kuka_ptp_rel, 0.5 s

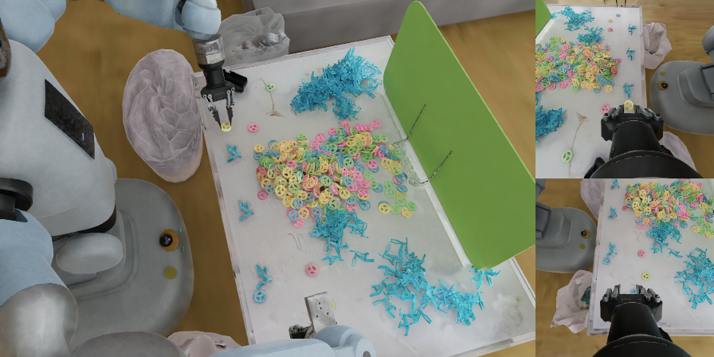R joints -113 -41 41 82 53 11 -48, 457 -375 64, -1 30 -95, 100 2 0, 45. L joints 24 -23 16 -108 -14 31 66, 380 201 55, 3 -46 -89, -100 -7 0, 27. Camera 344 -481 1005, 11 45 -89, 97 -23 0

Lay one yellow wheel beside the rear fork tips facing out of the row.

R: PTP_REL {A1 -5.25, A2 -0.98, A3 1.79, A4 -6.11, A5 0.88, A6 3.15, A7 -0.83}
R: GRIP(46.4)
L: PTP_REL {A1 0.21, A2 -2.60, A3 2.19, A4 2.61, A5 2.46, A6 -3.73, A7 0.20}
L: GRIP(16.4)
